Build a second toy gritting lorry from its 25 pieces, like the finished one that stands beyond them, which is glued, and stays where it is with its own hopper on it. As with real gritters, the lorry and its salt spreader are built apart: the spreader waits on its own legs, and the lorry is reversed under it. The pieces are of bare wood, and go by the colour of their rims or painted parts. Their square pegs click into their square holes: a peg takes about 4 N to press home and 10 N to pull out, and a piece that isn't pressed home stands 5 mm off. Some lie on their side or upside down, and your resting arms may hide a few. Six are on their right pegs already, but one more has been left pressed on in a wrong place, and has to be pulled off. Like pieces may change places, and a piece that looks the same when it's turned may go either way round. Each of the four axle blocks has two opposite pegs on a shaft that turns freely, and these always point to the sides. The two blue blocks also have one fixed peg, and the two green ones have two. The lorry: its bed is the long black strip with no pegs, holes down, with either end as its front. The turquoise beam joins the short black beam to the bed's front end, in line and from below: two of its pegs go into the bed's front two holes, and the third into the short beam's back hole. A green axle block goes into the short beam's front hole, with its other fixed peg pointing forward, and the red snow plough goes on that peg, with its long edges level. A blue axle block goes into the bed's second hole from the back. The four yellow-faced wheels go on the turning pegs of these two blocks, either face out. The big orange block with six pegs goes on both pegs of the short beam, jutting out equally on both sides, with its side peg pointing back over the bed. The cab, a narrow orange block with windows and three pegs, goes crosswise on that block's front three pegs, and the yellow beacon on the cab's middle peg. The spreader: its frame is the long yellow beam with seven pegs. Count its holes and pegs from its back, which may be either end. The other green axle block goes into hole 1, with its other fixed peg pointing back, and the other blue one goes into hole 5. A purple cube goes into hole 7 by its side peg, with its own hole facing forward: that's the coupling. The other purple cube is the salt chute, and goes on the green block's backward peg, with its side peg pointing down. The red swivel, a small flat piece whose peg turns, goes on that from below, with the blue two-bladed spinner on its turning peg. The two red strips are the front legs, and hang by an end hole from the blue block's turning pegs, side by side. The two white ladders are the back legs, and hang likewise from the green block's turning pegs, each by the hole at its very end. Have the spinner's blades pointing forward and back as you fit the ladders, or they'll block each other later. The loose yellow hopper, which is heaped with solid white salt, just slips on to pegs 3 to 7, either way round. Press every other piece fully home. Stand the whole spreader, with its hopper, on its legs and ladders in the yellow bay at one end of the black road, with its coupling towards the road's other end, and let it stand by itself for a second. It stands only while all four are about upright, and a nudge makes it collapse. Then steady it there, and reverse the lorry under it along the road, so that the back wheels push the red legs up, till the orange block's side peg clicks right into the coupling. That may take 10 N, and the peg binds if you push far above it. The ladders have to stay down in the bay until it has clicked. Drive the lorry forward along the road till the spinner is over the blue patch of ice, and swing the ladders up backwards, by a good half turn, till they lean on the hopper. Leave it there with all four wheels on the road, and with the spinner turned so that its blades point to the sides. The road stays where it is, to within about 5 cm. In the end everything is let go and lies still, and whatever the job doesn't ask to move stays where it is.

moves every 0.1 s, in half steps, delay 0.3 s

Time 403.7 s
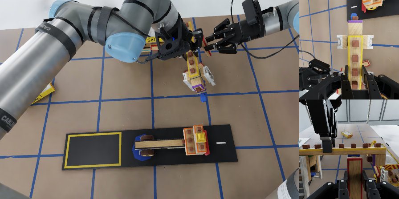C567 R538642366411546497496501600031 L525635350549587502413549496031

R492504498
R492504498
R494502499
R496502499
hold
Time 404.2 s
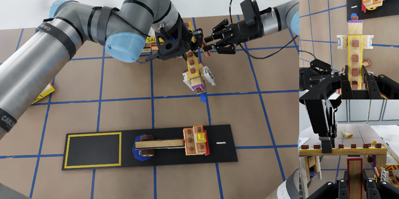C567 R537642366411546497496500600031 L525635350549587502413549496031

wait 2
R498502500
R496502499
R496502501
R496502501
R494502501
R494504501
R494504501
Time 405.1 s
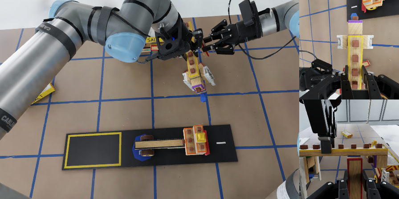C567 R537643366411546497496501600031 L525635350549587502413549496031

R494504501
R494504501
R494504501
R494504499
R496502499
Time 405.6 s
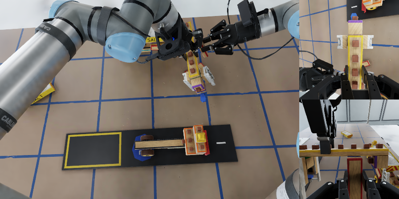C567 R536643366411546497496501600031 L525635350549587502413549496032

R496502499
hold
hold
hold
hold
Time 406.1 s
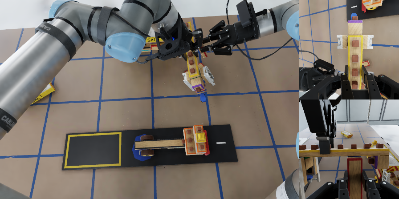C567 R535643366411546497497501600031 L525635350549587502413549496032

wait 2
R498500500500500498516
R500498500500500498516
R502496500500500498516
R506494499500500500516
R510490500500500500515
